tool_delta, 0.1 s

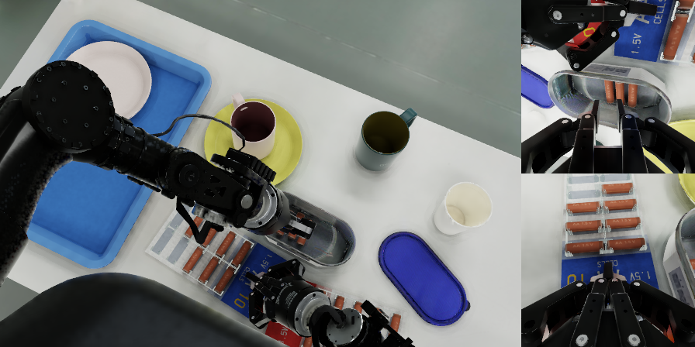R -13 982 147, -56 71 43, 61 0 80, 0. L 53 923 227, 38 92 3, -83 33 46, 24. Camera 1000, 0 95 33, 100 0 0

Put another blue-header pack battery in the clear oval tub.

R500500500500500500501 L515560461488505504501
